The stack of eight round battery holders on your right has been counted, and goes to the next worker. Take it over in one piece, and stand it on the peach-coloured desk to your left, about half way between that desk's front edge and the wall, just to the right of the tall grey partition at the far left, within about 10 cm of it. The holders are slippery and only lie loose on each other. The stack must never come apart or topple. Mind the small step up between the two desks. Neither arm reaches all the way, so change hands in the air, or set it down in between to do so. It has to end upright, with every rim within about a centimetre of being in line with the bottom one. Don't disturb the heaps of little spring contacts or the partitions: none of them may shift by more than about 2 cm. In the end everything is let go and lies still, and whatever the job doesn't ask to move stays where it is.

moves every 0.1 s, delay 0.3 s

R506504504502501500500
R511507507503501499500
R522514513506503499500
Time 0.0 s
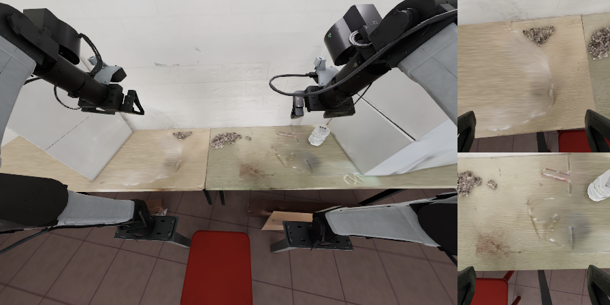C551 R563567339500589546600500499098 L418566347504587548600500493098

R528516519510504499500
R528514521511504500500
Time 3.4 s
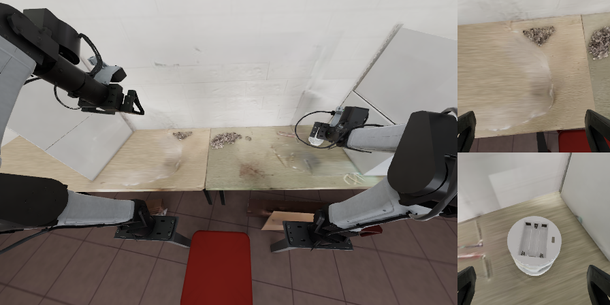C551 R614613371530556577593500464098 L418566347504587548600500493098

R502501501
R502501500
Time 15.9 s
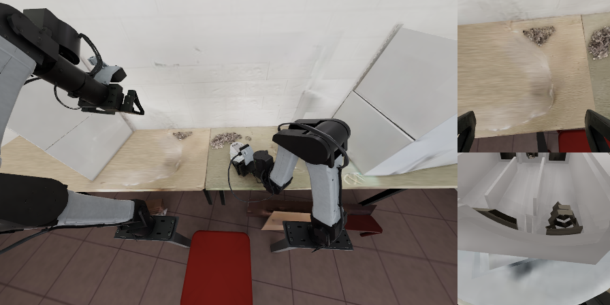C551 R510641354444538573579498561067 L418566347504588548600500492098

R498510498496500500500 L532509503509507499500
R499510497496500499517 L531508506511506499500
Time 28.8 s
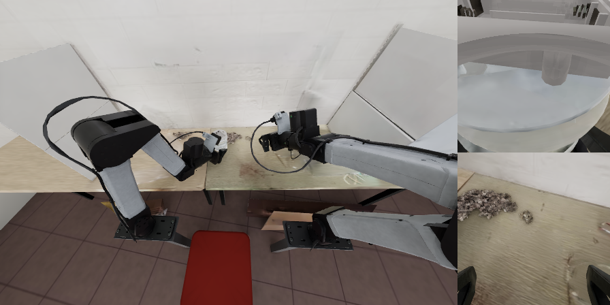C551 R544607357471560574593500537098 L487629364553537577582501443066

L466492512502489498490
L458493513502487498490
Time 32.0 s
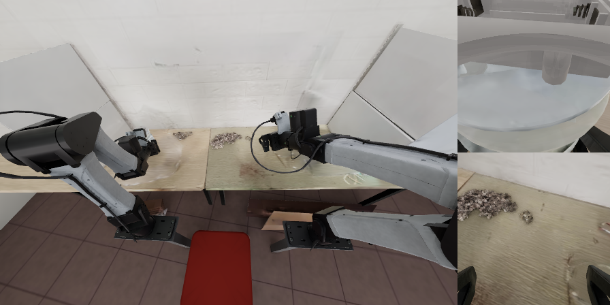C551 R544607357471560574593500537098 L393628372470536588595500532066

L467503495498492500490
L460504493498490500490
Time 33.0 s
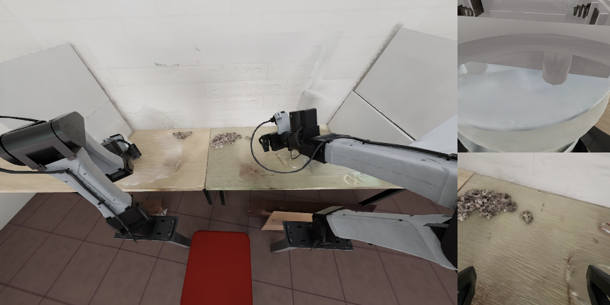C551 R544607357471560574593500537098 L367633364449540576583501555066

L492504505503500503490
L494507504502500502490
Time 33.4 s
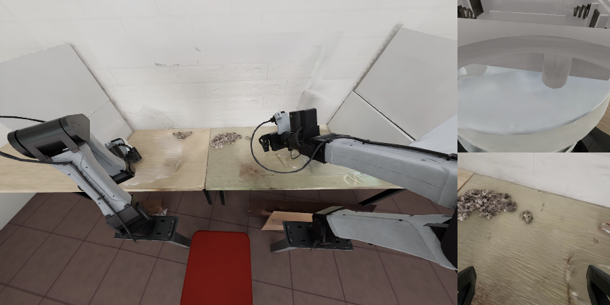C551 R544607357471560574593500537098 L365639364448540575583501556066

L497506502500500500514
L497506501
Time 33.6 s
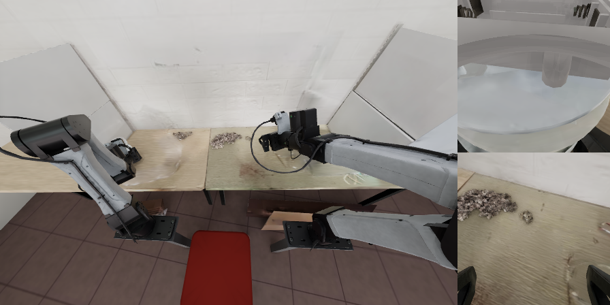C551 R544607357471560574593500537098 L364639365447538576583501556066

L497506501499500500514
L497507501
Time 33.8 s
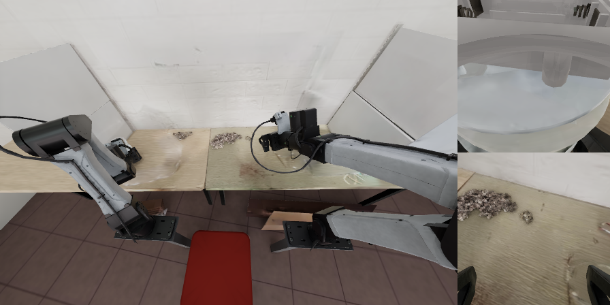C551 R544607357471560574593500537098 L364639365447538576583501556067

L498508500498500499518
L498508500498500499517
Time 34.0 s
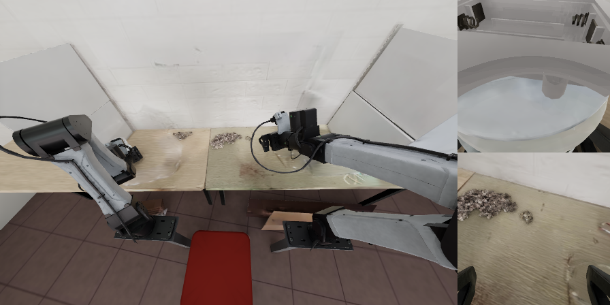C551 R544607357471560574593500537098 L364638365447537577583501556080

L500504497498500498509
L502500494499499498500
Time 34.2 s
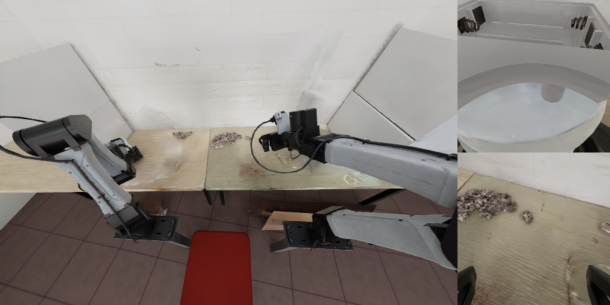C551 R544607357471560574593500537098 L364638365447536577583501556089

L508488486498499497500
L513479478496499496500
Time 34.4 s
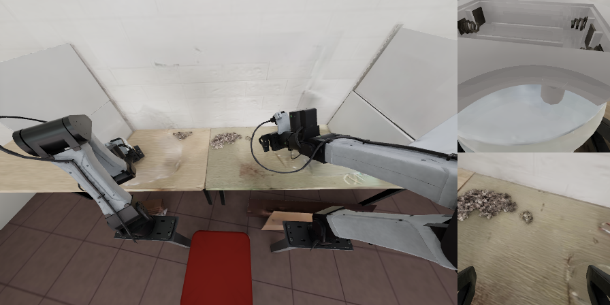C551 R544607357471560574593500537098 L364638365447536577583501556097

L517469473493499494500
L519468472489500491500
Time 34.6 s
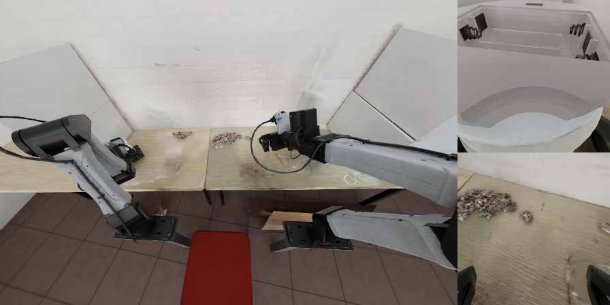C551 R544607357471560574593500537098 L365636364447536577583501556097

L519478472485500488500
L520492471480500484500
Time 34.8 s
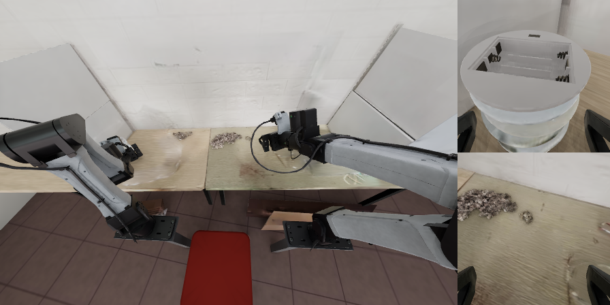C551 R544607357471560574593500537098 L367626361446533578582501557097

L516511476478499483500
L512518481480499484500
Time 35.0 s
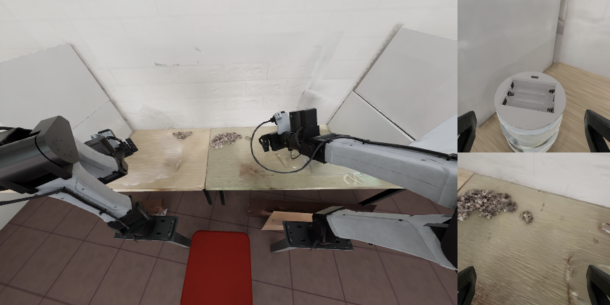C551 R544607357471560574593500537098 L369613358446531578582501557097

L509524485483499487500
L507524489487500490500
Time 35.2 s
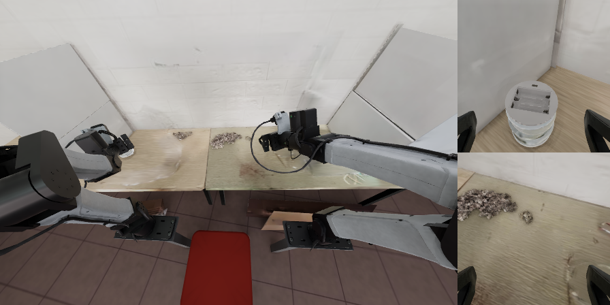C551 R544607357471560574593500537098 L371608355447537576582501557097

L504517493492500493500
L501508497495499496500
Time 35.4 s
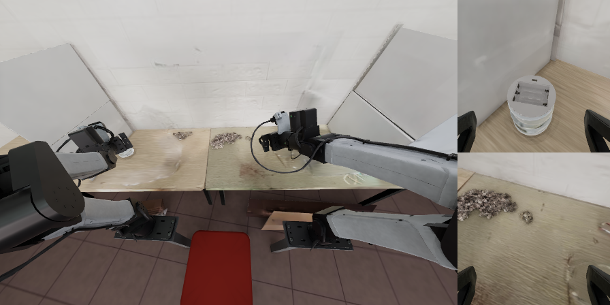C551 R544607357471560574593500537098 L372610353449545573583501557097

L500504499497499497500
L499502500498499497500
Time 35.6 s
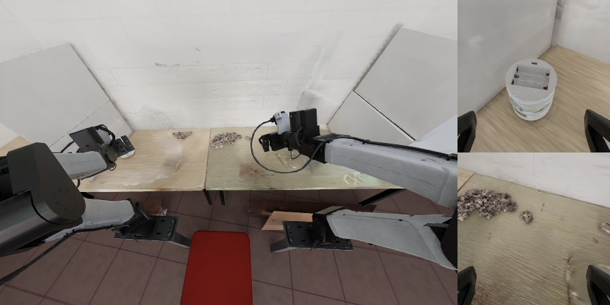C551 R544607357471560574593500537098 L373613352451551571583501556097

hold
hold
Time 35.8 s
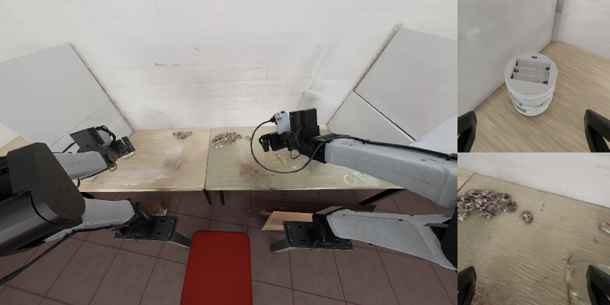C551 R544607357471560574593500537098 L373614351451552570583501556097

L499500501
L498500502
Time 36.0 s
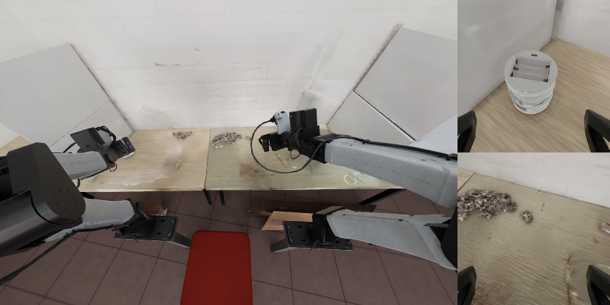C551 R544607357471560574593500537098 L373614351451552570582501557097

L498500501
hold
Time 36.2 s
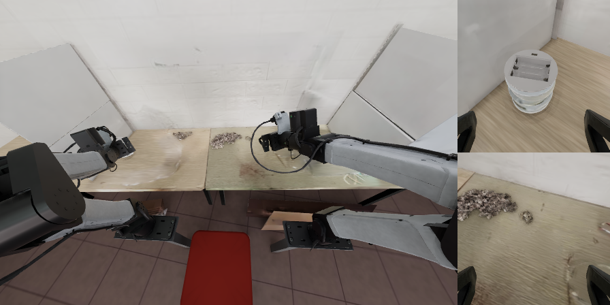C551 R544607357471560574593500537098 L373614351452553570582501557097

hold
hold
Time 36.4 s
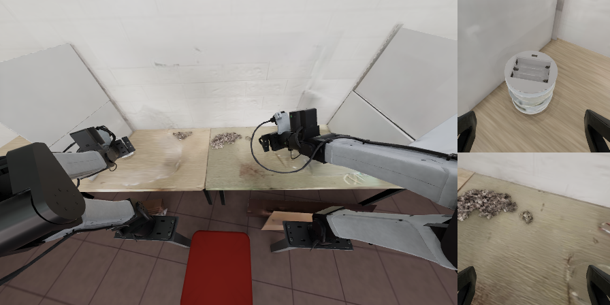C551 R544607357471560574593500537098 L373614351451552570582501557097

hold
hold
L499503500
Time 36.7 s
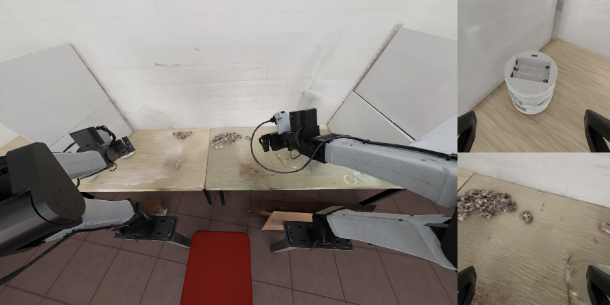C551 R544607357471560574593500537098 L373614351452553570582501557097

L500504500
L500503500
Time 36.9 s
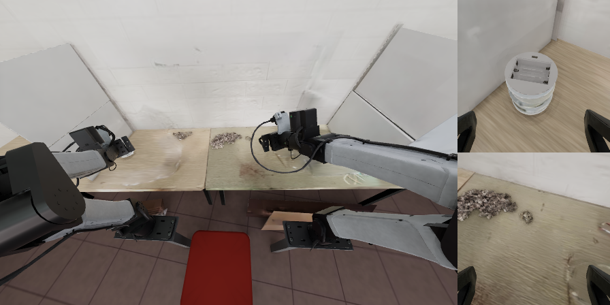C551 R544607357471560574593500537098 L373613352451553570582500557097

hold
hold
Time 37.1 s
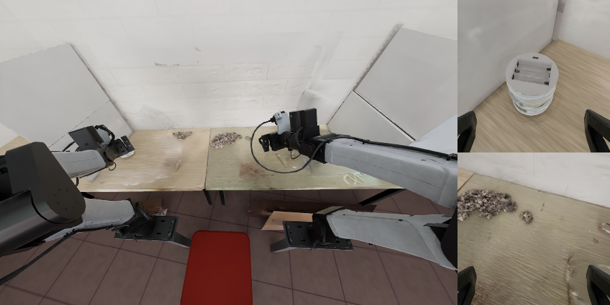C551 R544607357471560574593500537098 L373614352452553569582500557097

hold
hold
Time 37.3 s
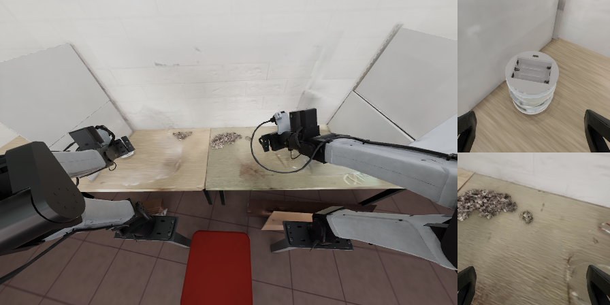C551 R544607357471560574593500537098 L373614352452553569582500557097

hold
hold
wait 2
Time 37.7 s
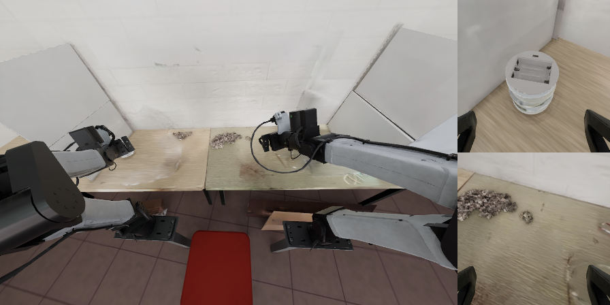C551 R544607357471560574593500537098 L373614352452554569582500557097

hold
hold
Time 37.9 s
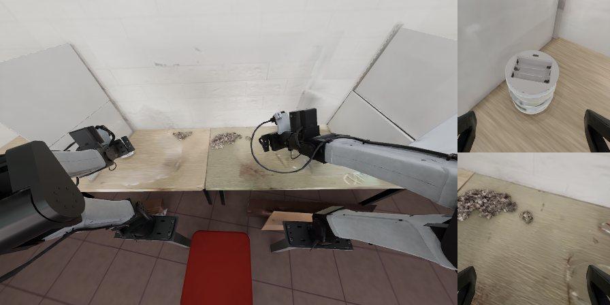C551 R544607357471560574593500537098 L373614352452554569582500557097

hold
hold
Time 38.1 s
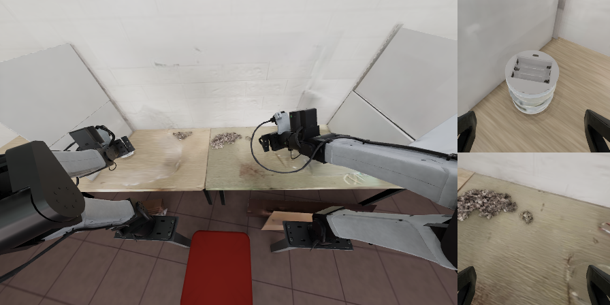C551 R544607357471560574593500537098 L373614352452554569582500557097

hold
hold
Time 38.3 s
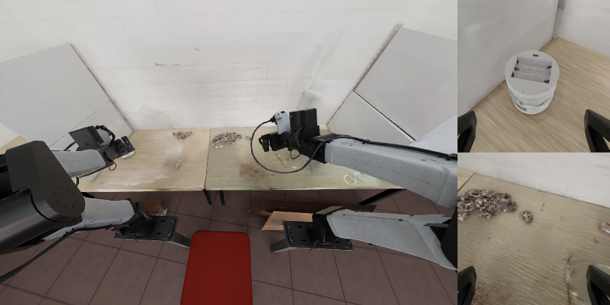C551 R544607357471560574593500537098 L373614352452554569582500557097

done
